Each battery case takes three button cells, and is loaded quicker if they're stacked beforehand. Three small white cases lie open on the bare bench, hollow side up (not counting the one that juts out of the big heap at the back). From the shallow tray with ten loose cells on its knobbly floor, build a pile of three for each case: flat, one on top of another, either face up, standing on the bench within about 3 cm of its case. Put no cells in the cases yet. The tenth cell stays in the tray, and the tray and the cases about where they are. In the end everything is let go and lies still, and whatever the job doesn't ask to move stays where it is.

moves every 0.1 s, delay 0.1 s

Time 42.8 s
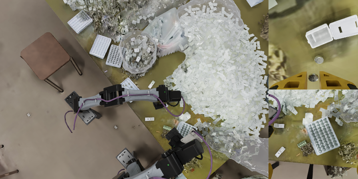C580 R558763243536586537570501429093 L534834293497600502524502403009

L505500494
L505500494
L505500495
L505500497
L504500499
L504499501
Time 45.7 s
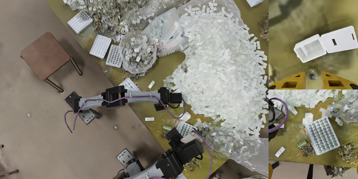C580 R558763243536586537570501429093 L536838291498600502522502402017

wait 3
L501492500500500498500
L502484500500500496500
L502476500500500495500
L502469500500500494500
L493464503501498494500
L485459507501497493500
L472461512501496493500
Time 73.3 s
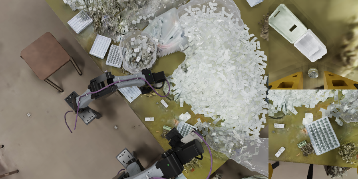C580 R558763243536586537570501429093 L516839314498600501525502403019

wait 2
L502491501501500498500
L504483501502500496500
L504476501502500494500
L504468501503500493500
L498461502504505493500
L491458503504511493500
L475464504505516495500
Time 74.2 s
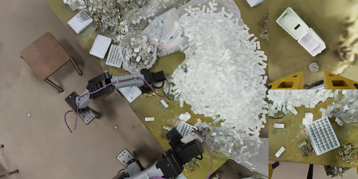C580 R558763243536586537570501429093 L516833315503600504521503402019

L462472505505518497500
L463478505505516498500
L467483507505517496500
L471487507506518494500
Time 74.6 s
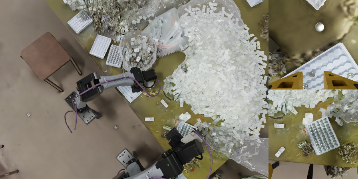C580 R558763243536586537570501429093 L502829316501600505507505400019

L471490507505517494500
L485489506505513494500
L494492507505512493500
L497496506505512493500
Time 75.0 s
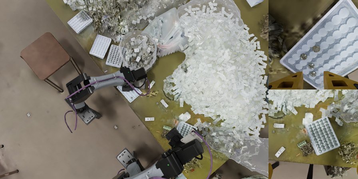C580 R558763243536586537570501429093 L493830317503600507493507400019

L492499505505512494500
L494496505505510494500
L501495505504507494500
L507495506503504495500
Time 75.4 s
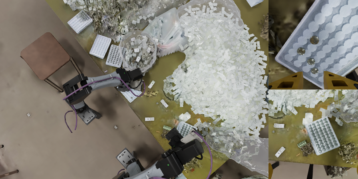C580 R558763243536586537570501429093 L487833317503600508484508402019

L508497505502502496500
L506500505501501497500
L505503504
L504505503500501499500
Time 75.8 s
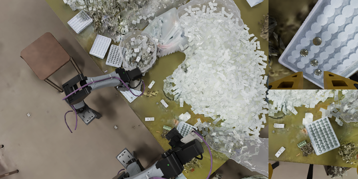C580 R558763243536586537570501429093 L488833318505599509483510402019

L503505502
L503504501
L503501501
L504500501
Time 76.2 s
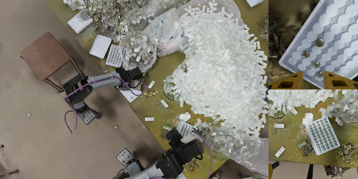C580 R558763243536586537570501429093 L488834318504600509482509402019

L503500501
L503500501
L503500500
L503500500
L502500500
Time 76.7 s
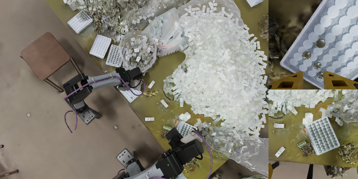C580 R558763243536586537570501429093 L489834319505599509482510402019

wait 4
L500504498499500501500
L499507498498500503500
L498510498498500504500
L499508498498500503500
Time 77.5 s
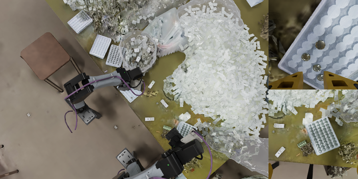C580 R558763243536586537570501429093 L488836318502600508482508402019

L500506498499500502500
L501505498499500502500
L501505498
L500504498
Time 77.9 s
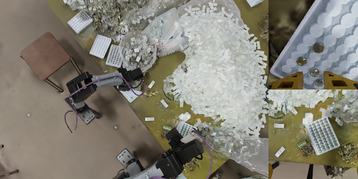C580 R558763243536586537570501429093 L487839318499600506481506402019

L501502499500500501500
L501501499
L501501499
L501501498
L501501498
L501501498
hold
L501501499499499500495
L501501499499499500495
L500501499499499500492
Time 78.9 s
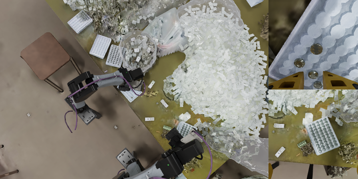C580 R558763243536586537570501429093 L488839318499600506481506402015

L499501499500500501494
L499501499500500501495
L499501500500499501495
L499501499500499501495
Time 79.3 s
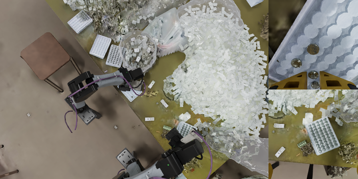C580 R558763243536586537570501429093 L488839318499600506481506402009

L499501499500500500495
L501493501501500497506
L504485502502500495500
L504477502503500493500
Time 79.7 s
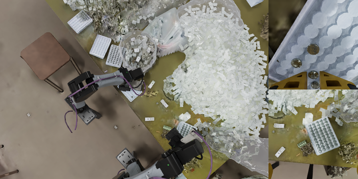C580 R558763243536586537570501429093 L488839318499600506482506402010

L504469502505500491500
L510462501503494491500
L514459500502489493500
L525464496499484496500
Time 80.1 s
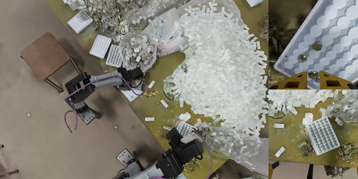C580 R558763243536586537570501429093 L490834319504600508486509401010

L535469493498482498500
L531479491497484500500
L529491489495483503500
L525495488495483503500
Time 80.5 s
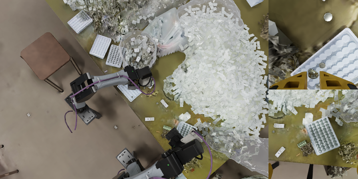C580 R558763243536586537570501429093 L503827319506599509501509400010

L528495489495483502500
L517494491496488501500
L513496492496488501500
L510498492496488501500
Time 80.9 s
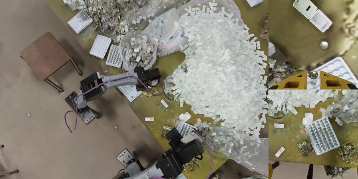C580 R558763243536586537570501429093 L512829318503600507514507401010

L514500491496489501500
L512499491496491500500
L506500491496494501500
L502499493497497501500
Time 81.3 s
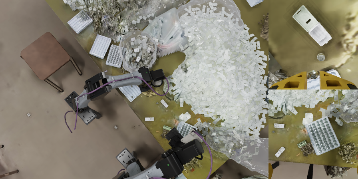C580 R558763243536586537570501429093 L515831317502600506523505403010

L500500493497498501500
L500501493497500501500
L500501493497500501500
L501502493
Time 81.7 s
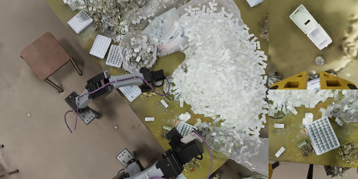C580 R558763243536586537570501429093 L515834316499600505525505403010

L501499493
L502496494
L502495495
L502494495
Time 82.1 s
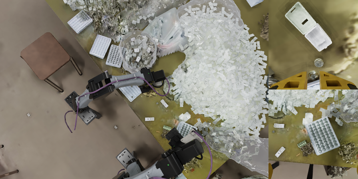C580 R558763243536586537570501429093 L515835316498600504526504403010

L502494495
L502495495
L502495496
L501495497
L501495498
L500495499
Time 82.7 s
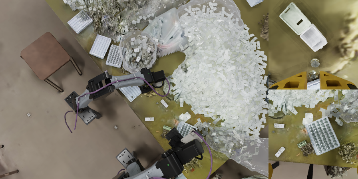C580 R558763243536586537570501429093 L516835315499600502525503403010

L500495500
L500495500
L500495501
L500495501
L500495501
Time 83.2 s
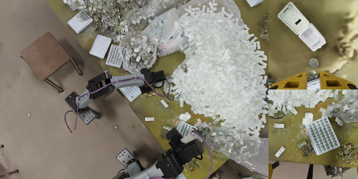C580 R558763243536586537570501429093 L516835315499600502525502403010

L500496501
L501496501
L501496501
L501496501
L501497501
L500498501
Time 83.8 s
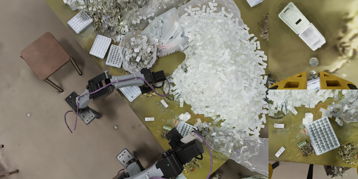C580 R558763243536586537570501429093 L516834315499600502525502403010

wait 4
L499504499500500501500
L499507499
L498510498
L499512499500500502500
L500515499
L500516499
L500518499
L500518499
L500518499
L500519499
L500519499
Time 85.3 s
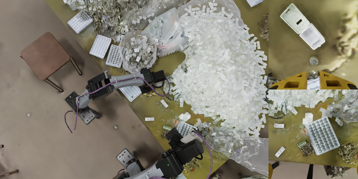C580 R558763243536586537570501429093 L516834315500600503525503403010

L499518498500500503500
L497516498499500504500
L497512499499500503500
L498505500
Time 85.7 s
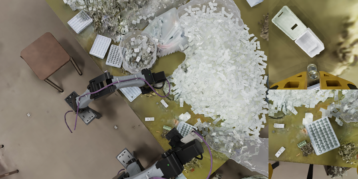C580 R558763243536586537570501429093 L516838314498600502525502403010

hold
hold
hold
L500499501500500500514
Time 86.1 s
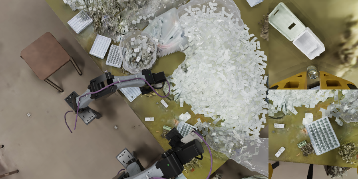C580 R558763243536586537570501429093 L516838314497600502525502403010

L500499501500500500509
hold
hold
hold
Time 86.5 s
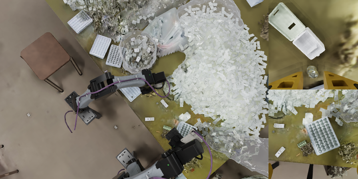C580 R558763243536586537570501429093 L516838314497600502525502403019

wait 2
L502491501501500498500
L504483502502500495500
L504475501502500494500
L504468502502500492500
L502464502503506493500
L499463502504513493500
L489466502504520495500
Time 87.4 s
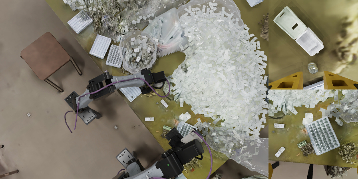C580 R558763243536586537570501429093 L517834314502600503523503403019

L479470502505525497500
L470475502505529499500
L468479505506530499500
L468482509506530498500
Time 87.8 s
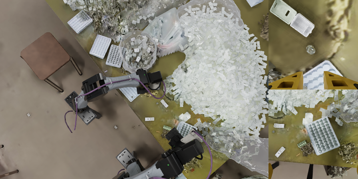C580 R558763243536586537570501429093 L511830313503600504502504400019

L470484511507530498500
L473486512508531496500
L475487512508531495500
L475489511508531495500
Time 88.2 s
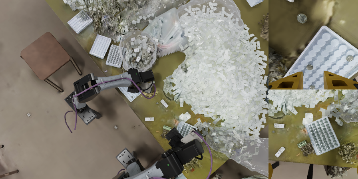C580 R558763243536586537570501429093 L499829314502600505473505404019

L476490512508531495500
L477493512508531495500
L479495511508530495500
L486494510507524495500
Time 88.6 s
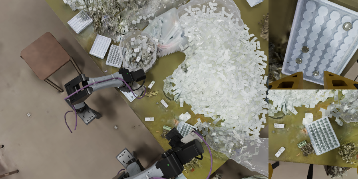C580 R558763243536586537570501429093 L490830315505600506448508415019

L491496509507523495500
L494497509507522495500
L495497508507518496500
L497498508505512497500
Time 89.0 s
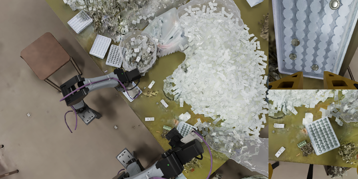C580 R558763243536586537570501429093 L486831316507600507435510425019

L500498508504507497500
L500500508503504498500
L498503507503503499500
L497505506502503500500
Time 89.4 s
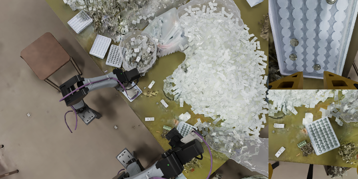C580 R558763243536586537570501429093 L487832317508599508430511429019

L496508506501502501500
L496506506
L497505505
L497502503
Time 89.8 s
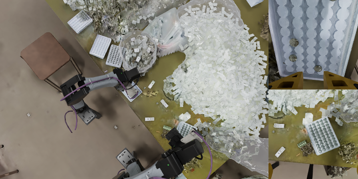C580 R558763243536586537570501429093 L486833317508599508430511430019

L497502503
L497502503
L497502503
L497501503
L498500503
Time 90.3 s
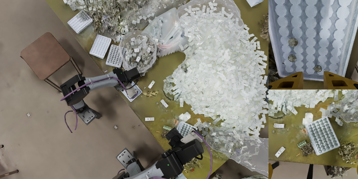C580 R558763243536586537570501429093 L486834318507599508429511430019

L499499502
hold
hold
hold
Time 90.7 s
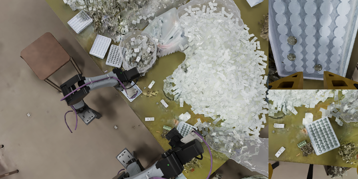C580 R558763243536586537570501429093 L485834318507599508428511431019

hold
L499502501
L497505502501500501500
L497508502500500502500
L498508501
L498509500499500503500
L497511499498500504500
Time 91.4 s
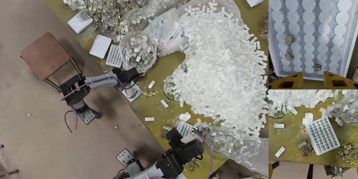C580 R558763243536586537570501429093 L485836319507599509428511431019

L497511498498500504500
L497510498498500503500
L498507499498500503500
L498507498498500503500
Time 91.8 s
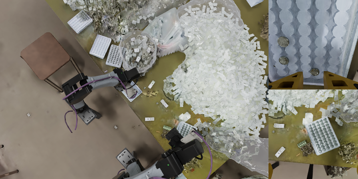C580 R558763243536586537570501429093 L484838318504600508428508431019

L498507499498500503500
L499505499
L499503499
L500502499
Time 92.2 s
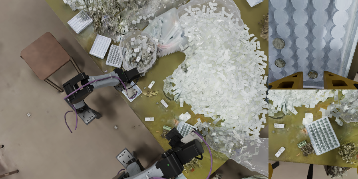C580 R558763243536586537570501429093 L483839318503600507428507431019

L500502499
L500502499
L500502499
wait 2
L500501500500500500495
L500501500500500500495
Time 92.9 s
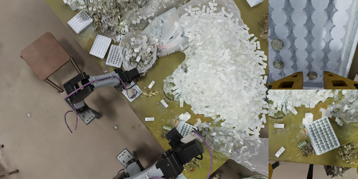C580 R558763243536586537570501429093 L483839318502600507428506431017

L500501500500500500492
L500501500500500500494
L500501500500500500495
L501500500500500500495
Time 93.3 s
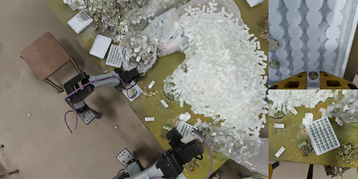C580 R558763243536586537570501429093 L483839318502600507428506431010

L501500500500500500495
L501500500500500500495
L503492501501500497506
L506484503503500494500
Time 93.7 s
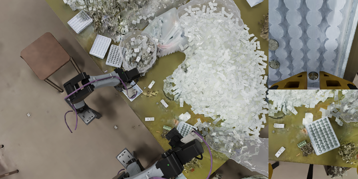C580 R558763243536586537570501429093 L483839318502600507428506431009

L506477503504500492500
L506469503505500490500
L511464497505504491500
L515464490503509493500
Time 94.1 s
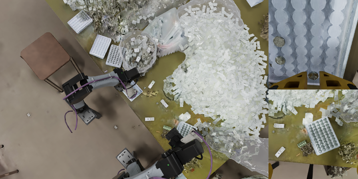C580 R558763243536586537570501429093 L485835319507599509428511431009

L522469480501512497500
L528473470500514498500
L527478468500513499500
L525486466499512502500
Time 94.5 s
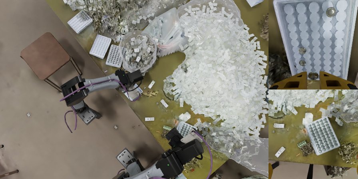C580 R558763243536586537570501429093 L494828313513599510421516441009

L523492466498511503500
L524492467499510503500
L524492467499510502500
L526492466499510502500
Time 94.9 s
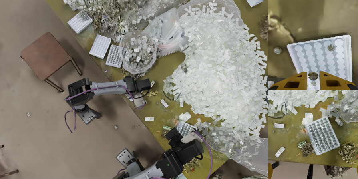C580 R558763243536586537570501429093 L504828304511599508413514453009

L525492467498509502500
L525494466498509502500
L524494465498509502500
L523495466498509502500
